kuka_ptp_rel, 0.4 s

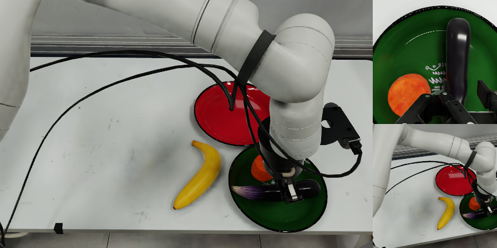R joints 42 91 166 -90 -64 -62 35, 463 -249 61, 15 -22 -97, -78 -63 2, 42. Camera 102 -203 657, 54 31 -78, 50 -86 0

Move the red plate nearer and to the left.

PTP_REL {A1 0.46, A2 -2.19, A3 1.51, A4 1.70, A5 3.14, A6 -1.24, A7 0.57}
GRIP(25.9)
